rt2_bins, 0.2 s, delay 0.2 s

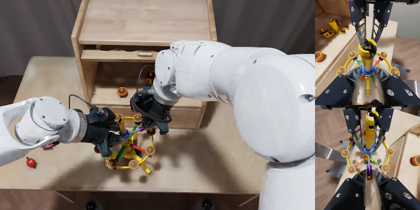R 418 -9 206, -11 36 -93, 95 33 1, 12. L 395 53 200, 22 -61 -76, -94 -35 1, 27. Camera 94 -45 861, 52 -1 -85, -1 -100 0

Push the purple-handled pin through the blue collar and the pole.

0 128 128 127 127 128 127 255 128 128 128 128 128 128 255
